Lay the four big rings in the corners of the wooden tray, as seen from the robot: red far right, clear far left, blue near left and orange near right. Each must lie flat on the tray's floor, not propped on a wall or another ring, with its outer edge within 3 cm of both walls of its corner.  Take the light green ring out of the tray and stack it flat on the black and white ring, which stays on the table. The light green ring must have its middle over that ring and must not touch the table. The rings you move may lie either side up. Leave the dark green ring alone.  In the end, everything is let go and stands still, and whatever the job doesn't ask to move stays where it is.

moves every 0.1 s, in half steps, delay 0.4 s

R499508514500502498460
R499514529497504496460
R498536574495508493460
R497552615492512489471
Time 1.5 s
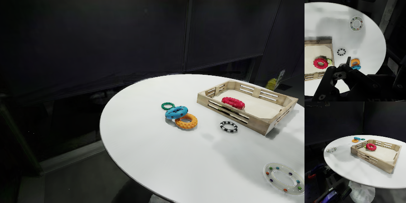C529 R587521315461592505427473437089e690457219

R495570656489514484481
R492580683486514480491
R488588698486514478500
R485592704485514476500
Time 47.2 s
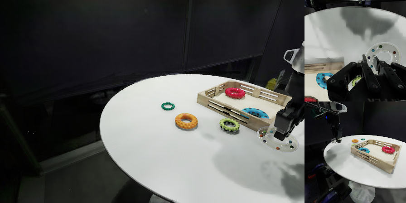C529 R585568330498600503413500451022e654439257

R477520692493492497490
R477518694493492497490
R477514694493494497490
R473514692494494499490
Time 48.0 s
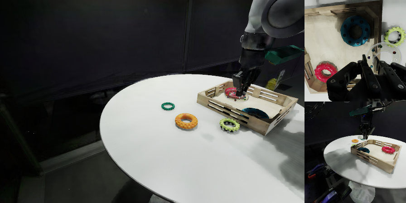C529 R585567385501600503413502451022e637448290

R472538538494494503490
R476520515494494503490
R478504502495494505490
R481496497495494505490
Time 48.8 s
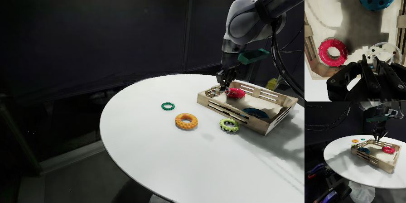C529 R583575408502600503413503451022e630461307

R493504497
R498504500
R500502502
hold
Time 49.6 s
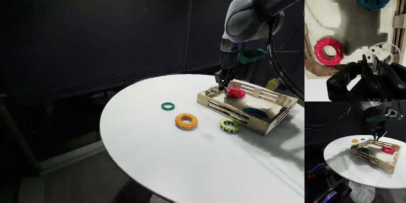C529 R581575407500600500414500449022e629462307

hold
R502514500
R504530501
R504550501
R503564504
R501564506
R499558506
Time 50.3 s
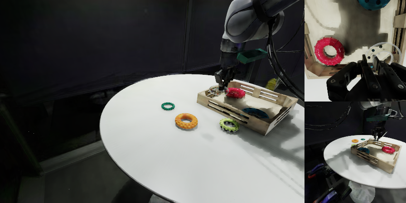C529 R581575407500600500414500449022e629462308

R499544504
R499532504
R499520504
R499514504
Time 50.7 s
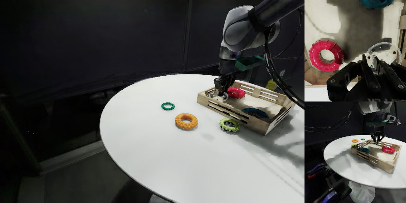C529 R582584407501600499414501449022e627465310

R499508504
R499506504
R499504504
R499504504
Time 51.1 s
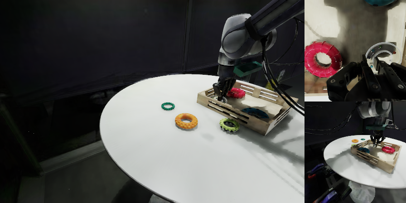C529 R582588407501600499414501449022e626467312

R500504502
R502504498
R503502495
R503502495
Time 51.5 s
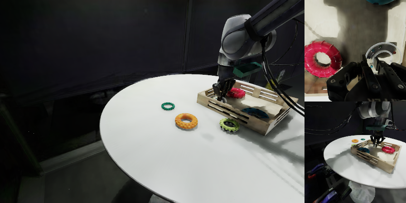C529 R581589407501600500414501449022e626467312

R503498495
R504496497
R502496498
R502496498
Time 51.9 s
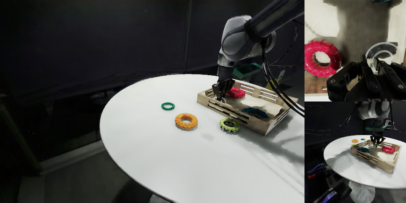C529 R581590408500600501414501449022e626468312

R499496496
R499496496
R499496496
R499496496498500500524
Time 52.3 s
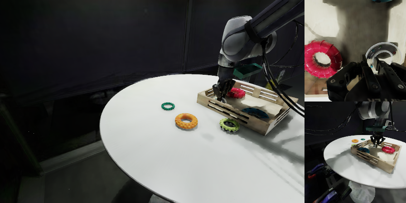C529 R582590408500600501414501449022e626467312

R499496496498500500524
R500496498498500500523
R502498498498500500515
R502486498498500500505
R501472496
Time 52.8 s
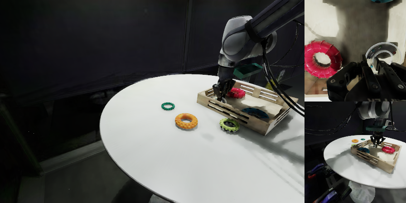C529 R582589408500600501414500449031e627467312

R501436496
R501404496
R494400491
R485408486
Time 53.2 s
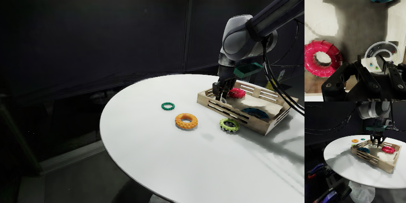C529 R582588408500600501414500449046e627467311

R455442466
R429476446
R400500421
R382510404
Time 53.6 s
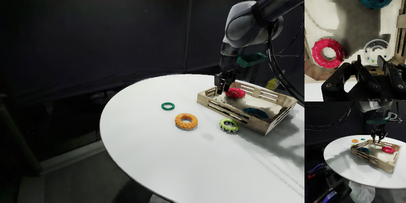C529 R581577407499600500414499449046e629462308

R375508399501504494500
R376504401503504495500
R380500404505506495500
R383500410505506495500
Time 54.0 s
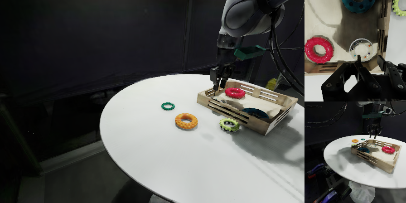C529 R568571397498600499415497447046e627459303

R386500414507506495500
R385502416507506495500
R395512426507506493500
R403524439507506495500
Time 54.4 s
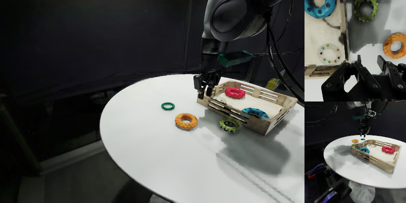C529 R550571382497600497415496447046e622458298

R429536469507506495500
R450546495507506495500
R471540518507506495500
R479530528507506495500
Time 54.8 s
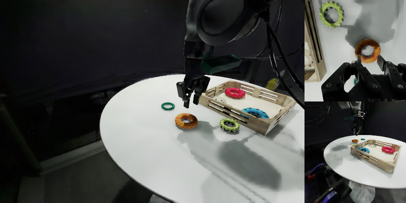C529 R531571363498600497415496447046e616459294

R484520532507504497500
R483512530507504497500
R485510529507504497500
R485510529507504497500
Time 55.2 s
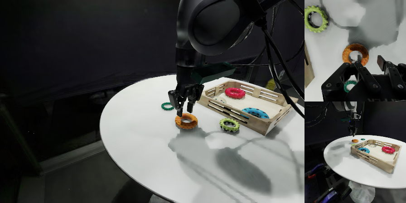C529 R527575359499600496415497447046e614460293

R486510525506504497500
R489510516
R493506507
hold
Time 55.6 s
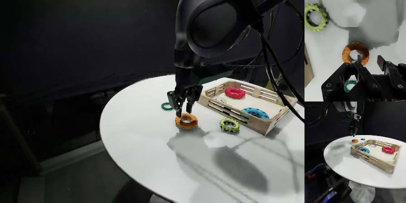C529 R526576360499600498415498448046e613461294

R500498498
R503494495
R505494495
R507496495
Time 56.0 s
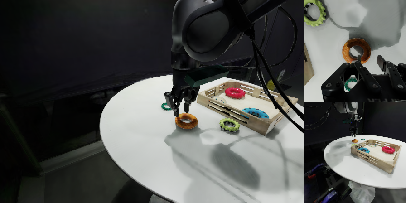C529 R524578363500600500414500449046e611463295

R507496497
R507496495
R505496495
R505496495
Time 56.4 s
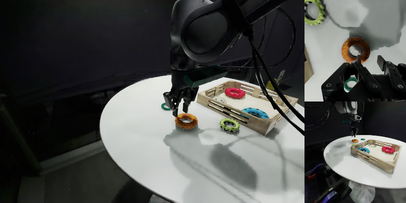C529 R524577363500600500414500449046e610463295

R503496495
R503496495
R503498495
R503500495
R503502495
R503502495
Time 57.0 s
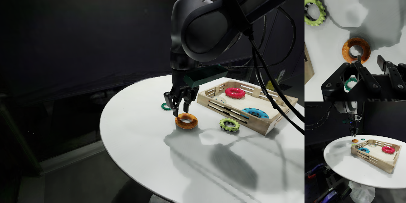C529 R524577363500600500414500449046e611463295

R502502498
hold
hold
hold
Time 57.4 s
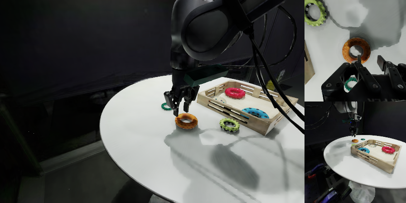C529 R525577363500600500414500449046e611463295

hold
R496530501
R494560503
R493570503
R489572506
R487560508
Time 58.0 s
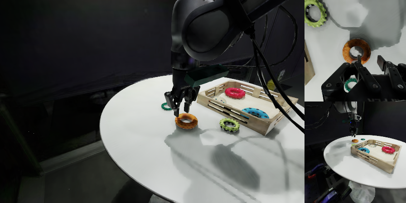C529 R525577362501600499414500449046e611463295

R486546511
R486532513
R486526513
R488518512
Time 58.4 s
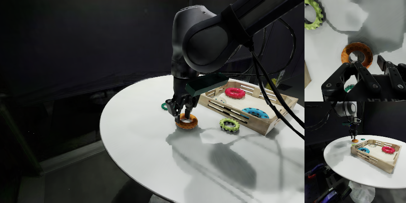C529 R526584361501600499414500449046e609465296

R488516512
R488514512
R488514512
R488514512
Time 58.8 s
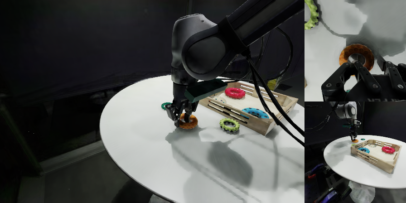C529 R526588361501600499414500449046e608466297

R490514510
R492510510
R492504510
R493500507
R495498505
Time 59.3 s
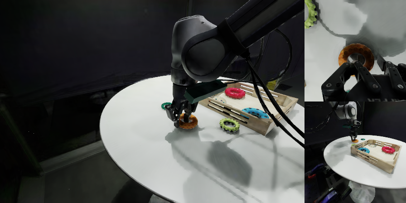C529 R525589362500600499414500449046e608467297

hold
hold
hold
R504498497
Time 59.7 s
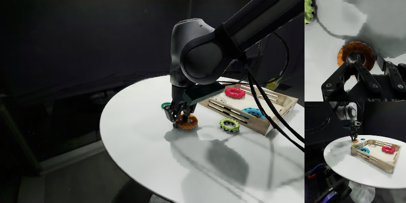C529 R524590363500600500414500449046e607468297

R504498497
R504498497
R504498497
R504498497
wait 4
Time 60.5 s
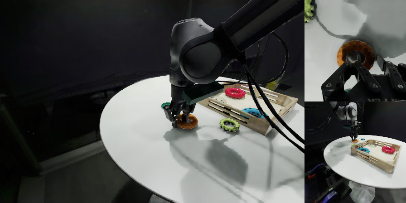C529 R524590363500600500414500449046e607468298

R500498498500500500460
R500498498500500500460
R500498498500500500460
R502498500500500500468
R502498500500500500475
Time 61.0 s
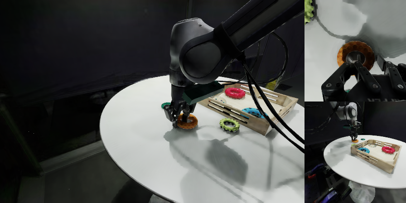C529 R524590363500600500414500449042e607468298

R502498500500500500475
R502484500500500500475
R500470500
R517430503
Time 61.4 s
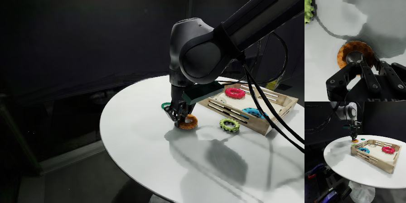C529 R524590363500600500414500449025e607468297

R532396506
R578384516
R618384521
R664420526
R692456525
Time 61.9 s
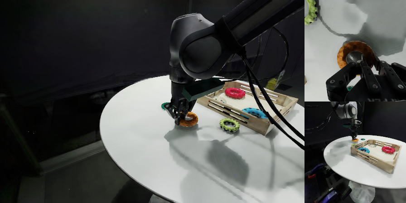C529 R525586363501600500414500449025e609466297

R703486521
R701500517497496505490
R692506517500496508490
R684504516500496508490
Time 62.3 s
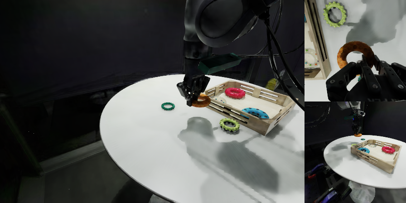C529 R543569371502600501413502450025e619456292

R683502519501496508490
R679498519502496510490
R677498522502496510490
R675498524502496510490
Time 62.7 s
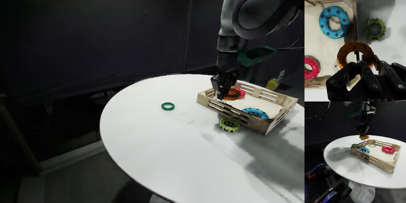C529 R574569377504600499413503450025e632450290

R657510523504496509490
R636522521503496507490
R588532512503496507490
R550538505503496507490
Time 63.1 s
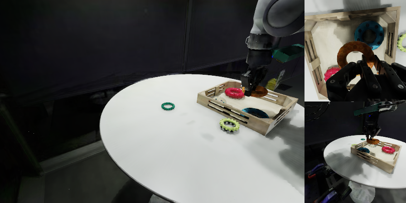C529 R599569382504600498413502450025e640446288

R514530501503494507490
R498522500503494506490
R493516503505496505490
R493512505505496505490
